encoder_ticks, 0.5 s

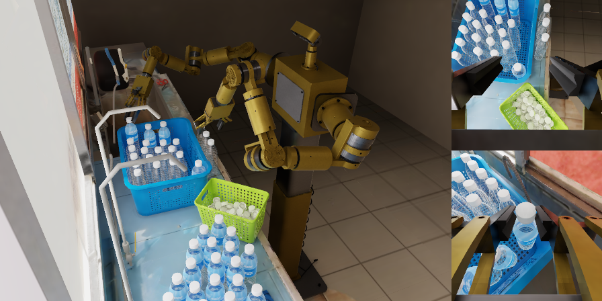R joints -33 36 72 -69 82 80 -36, 701 -337 266, 51 57 -64, 74 -67 0, 30. L joints -13 77 -46 -73 -92 107 3, 434 101 396, 4 -57 -82, -100 -8 0, 72. Camera 782 1238 1110, -28 -77 -56, -94 34 0
1676,2457,2868,1268,2975,2960,1643,30,1900,2929,1522,1222,1003,3262,2085,72

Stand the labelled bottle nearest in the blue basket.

1585,2448,2876,1253,2995,2899,1613,14,1900,2929,1522,1222,1003,3262,2085,76
